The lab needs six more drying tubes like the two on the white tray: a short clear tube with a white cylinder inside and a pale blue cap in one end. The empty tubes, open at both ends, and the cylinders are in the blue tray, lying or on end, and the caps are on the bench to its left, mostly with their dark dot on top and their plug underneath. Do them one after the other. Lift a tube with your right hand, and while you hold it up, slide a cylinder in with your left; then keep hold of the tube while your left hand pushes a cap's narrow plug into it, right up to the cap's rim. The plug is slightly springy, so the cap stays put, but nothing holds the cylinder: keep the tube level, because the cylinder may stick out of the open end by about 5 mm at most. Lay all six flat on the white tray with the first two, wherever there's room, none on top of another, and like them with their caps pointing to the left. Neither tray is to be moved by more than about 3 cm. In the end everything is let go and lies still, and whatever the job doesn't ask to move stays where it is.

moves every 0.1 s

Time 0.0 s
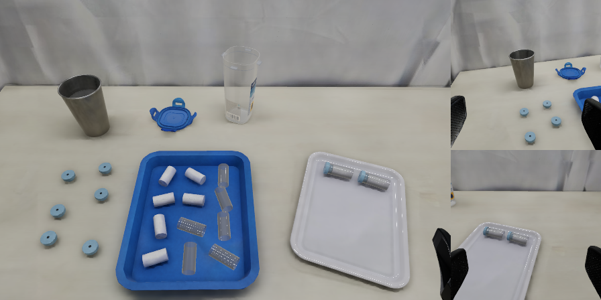C547 R576578288509527596600494492100 L425569292503517599599513495100

R500498501496500500460 L500500501498500502460
R501496502492500500460 L500500502496501504460
R502491507485500499460 L500499505492502509460
R502487511481500499469 L500498507489502512471
R503487516478500499483 L500498510487504515484
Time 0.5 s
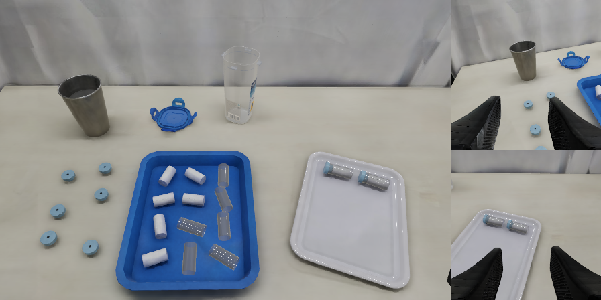C547 R576576290509544589600493494038 L425569294502526597597521492039

R503490520477500498495 L501499511486505516495
R499494524476498498500 L501500512486505517500
R496498526477496498500 L501501512486506516500
R485501526479491498500 L501502513485507516500
R474503524481487498500 L501503514485507516500
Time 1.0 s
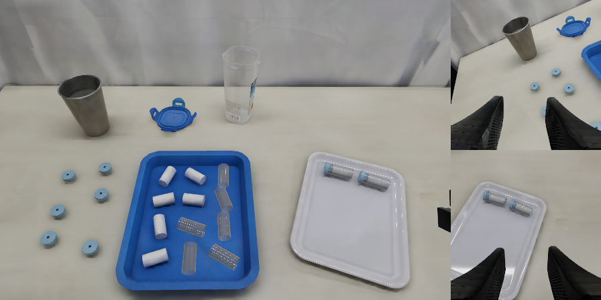C547 R575574299507569572600490500036 L425570298501543590591537481036

R466505522483484498500 L500504515486508515500
R463507520485484498500 L501505515486508514500
R473505514489488499500 L501504511490506509500
R471507511490488498500 L503504510490506507500
R467509511489487497500 L504505511490507508500
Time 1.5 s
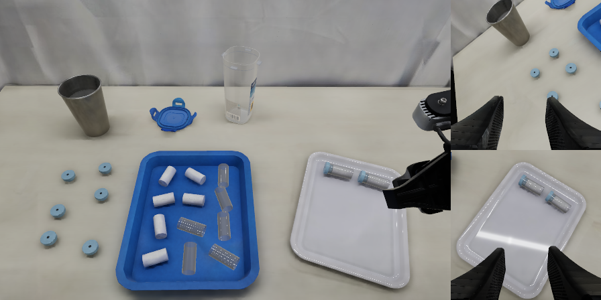C547 R560578307494584554597491525036 L425572303500559581579550464036

R470507510491488498500 L504505510491507507500
R470508509490488497500 L505506510491507507500
R467510508489487496500 L506507511490508507500
R468510506490488497500 L506506510491507506500
R466512504491488497500 L507507510491509507500
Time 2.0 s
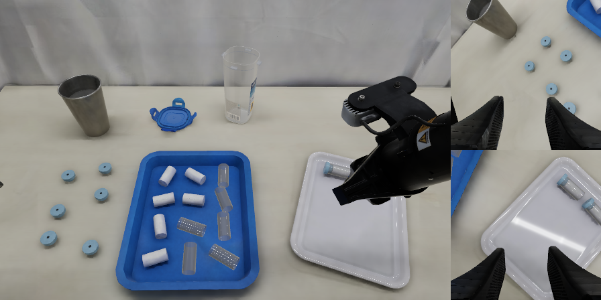C547 R547583311489591540590492543036 L426575307501568573568553450036

R464514503490487496500 L509508511490509507500
R465513502491488496500 L509508510491509507500
R465515499491488495500 L509509510491509506500
R464516497490487495500 L507510510491510507500
R465517496490487495500 L507510510491510508500
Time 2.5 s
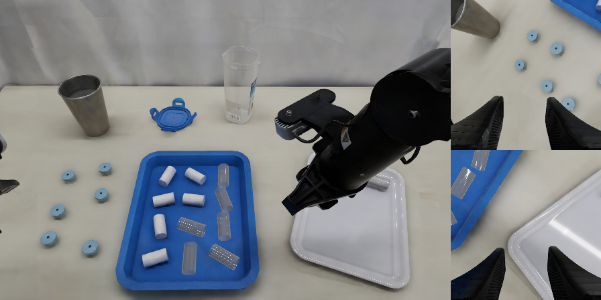C547 R532590311489596526580494559036 L428578311502577564556552436036

R465518494491487495500 L509511510491510507500
R465519491491487494500 L509512510491509506500
R464519490491487494500 L508512509491510507500
R465520488491488494500 L508512509491510507500
R466521486492488494500 L508513509491510507500
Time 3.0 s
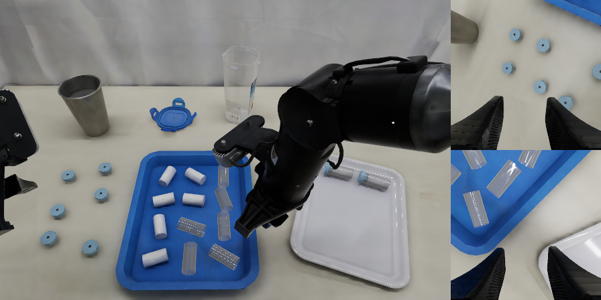C547 R517598307493599512568496573036 L431584315502584553543547423036

R469521485492488494500 L508512508491510507500
R478515488494491495500 L506509506493508505500
R483512489495493496500 L505508504494507505500
R486511490496494496500 L505508503495506504500
R486510490496494497500 L505507503495506503500
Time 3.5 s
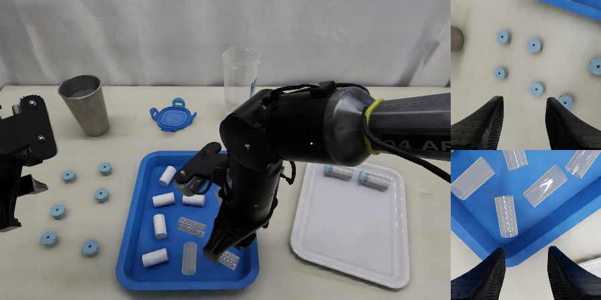C547 R508605303498600504559498581036 L433587317502589546533543416036

R488509491496495497500 L504506503496505503500
R490507493497495497500 L504505503496504503500
R493505494498496498500 L504505502497503502500
R494504495498497498500 L503504502497503502500
R494504496498497498500 L503504502497503502500
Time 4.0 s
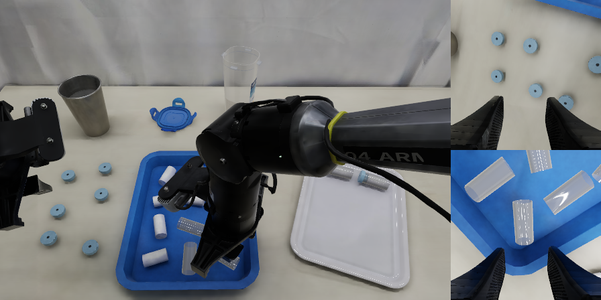C547 R504608300500600501554499584036 L434589318501590543528541413036

R494504496498497498500 L503504502497503502500
R494504495498497498500 L503504501497503502500
R496502496498498499500 L503503501498503501500
R498501498 L502502500
L502501500
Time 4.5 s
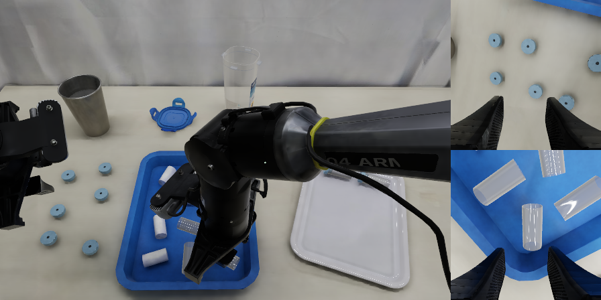C547 R502610299501600499552500585036 L434590318501591542525541412036

L502501501
L502501501
hold
hold
hold
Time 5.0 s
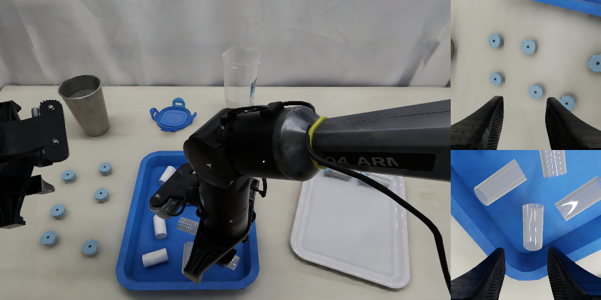C547 R502610299502600499552500585036 L434590318501591542524540412036

hold
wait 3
R502503501
R503507502
R504514503
R506520504
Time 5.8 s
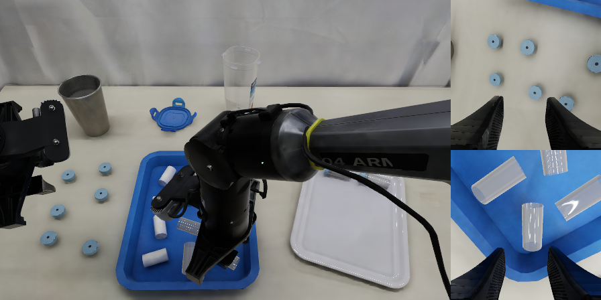C547 R503612299503600498551501586036 L435590318501591541524540412036

R505523503
R503522502
R501518501
R501515501
R501511501
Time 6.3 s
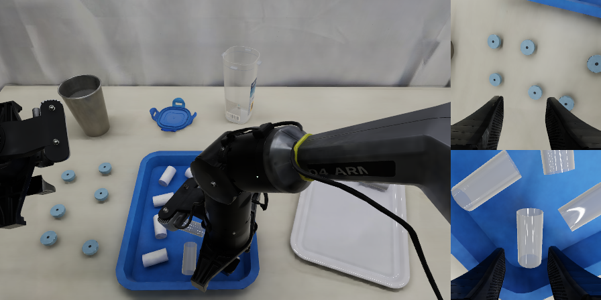C547 R503619299503600497551501586036 L435590318501591541524540412036

R501511501
R501511501
R502511501
R502510501
R502508501
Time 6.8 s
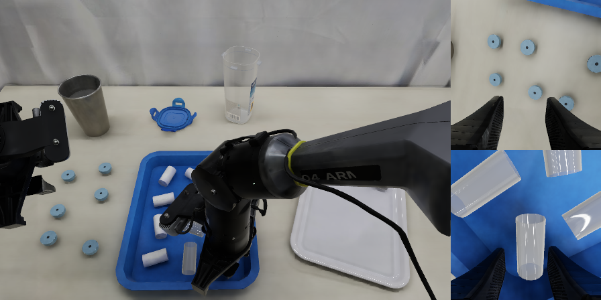C547 R503622299502600497551501586036 L435590318501591541524540412036

R502505501
R502503501
R502503501
R502503501
R502503501
R502502501
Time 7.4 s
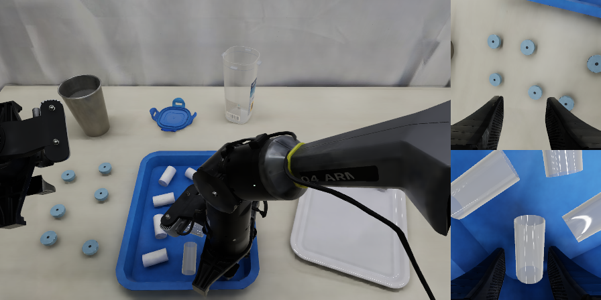C547 R504623299502600498552501586036 L435590318501591541524540412036

hold
hold
hold
hold
R500500500500500499464
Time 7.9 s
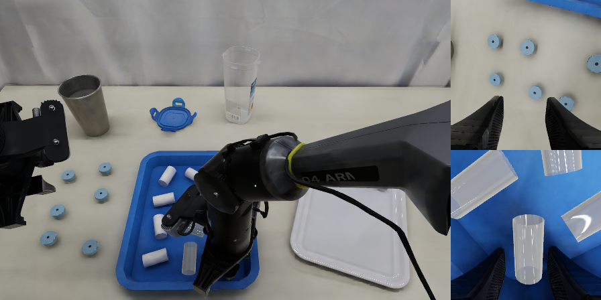C547 R504623299502600498552501586029 L435590318501591541524540412036

R500500500500500499464
R500500500500500499478
R500499500500500500478
R500499500500500500478
R499492500 L503501501498501500495
R499484501 L506503503497501500495
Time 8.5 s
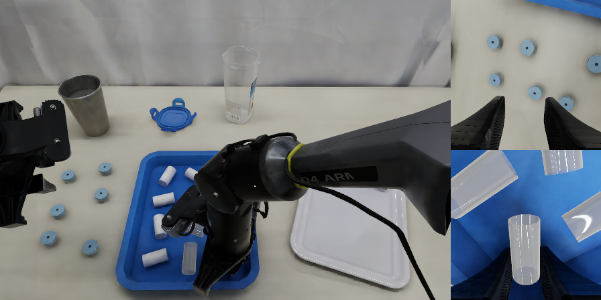C547 R504623299502600497552501586022 L435590318502591540524539411033

R500474504502496501490 L513507506495503498500
R501467507504492503490 L519510508493505497500
R503468511507486505490 L525512510491507495500
R505472514509482506490 L529514510489509494500
R508476515511479506490 L531515510489509494500
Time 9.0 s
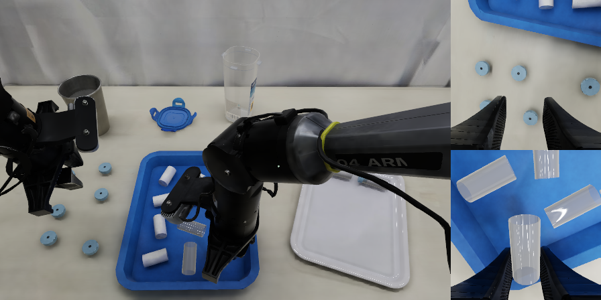C547 R505612302498600504539497592022 L444595323510595529518527405031

R509479515512478506490 L533516509489510493500
R508479515513478506490 L533516508490510493500
R507478515514478505490 L534516508490509492500
R507478514514479504490 L534516507491510492500
R507478514515479504490 L535516507491510492500
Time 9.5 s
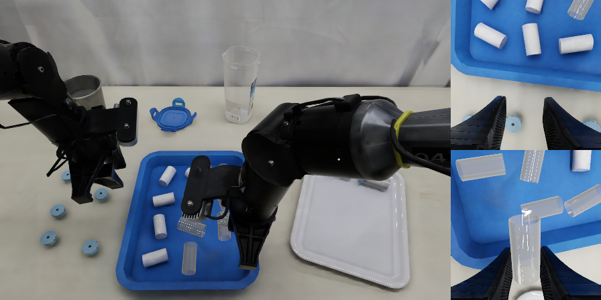C547 R509605308488598518511483598022 L458602328523596514507513401031

R508478513515479503490 L535516505491510491500
R508477512516479502490 L535516504492510491500
R508477512516479501490 L535516503492510490500
R508477511517480501490 L535516503493510490500
R509478510516481500490 L533515502494509490500
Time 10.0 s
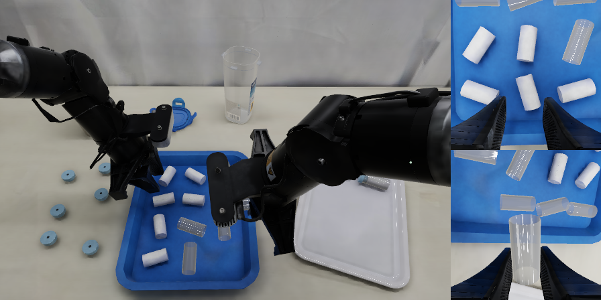C547 R512597312478592532484464592022 L472609331536593500495502400031

R508480509515483500490 L529512501495508491500
R506483507512487500490 L522509500496506493500
R506484506512487499490 L513504499497504496500
R506484505512488499490 L506501498498502498500
R506484505512488499490 L502499498
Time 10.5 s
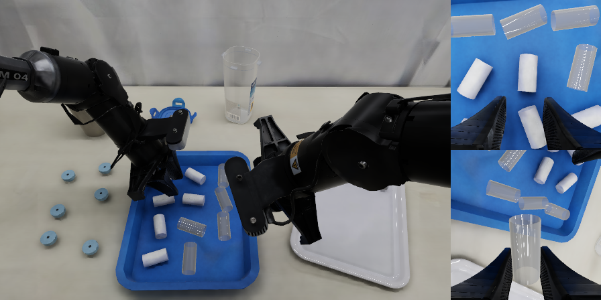C547 R516591314473587541466451580022 L479613331542591494489499401031

R503488504509492499490 L501499498
R503489504508493499490 L500499498
R503489503508494500490 L500499497
R504489503508493500490 L500499498
R504488503509493500490
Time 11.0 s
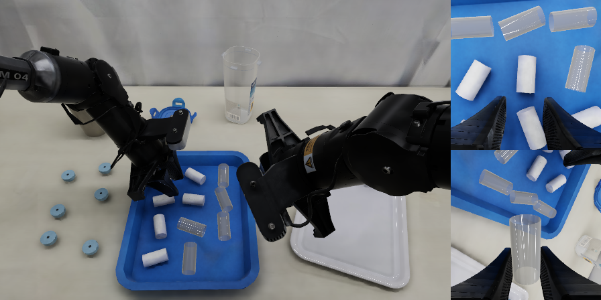C547 R517588315470583547457445571022 L479613331542590493488498401031

R503489503508493499490
R501491502506496500490
R501494502504498501490
R500495501
R500496501
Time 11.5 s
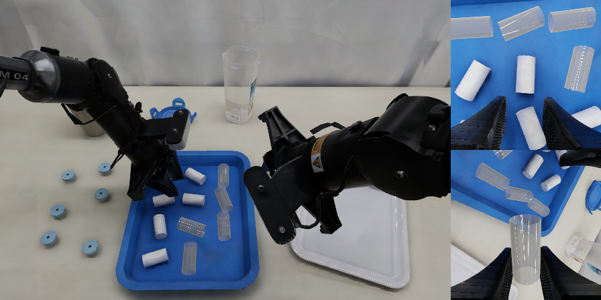C547 R518587316469581549453442567022 L479613331542590493488498401031

R500496501
R500496501
R500497501
R500498501
hold
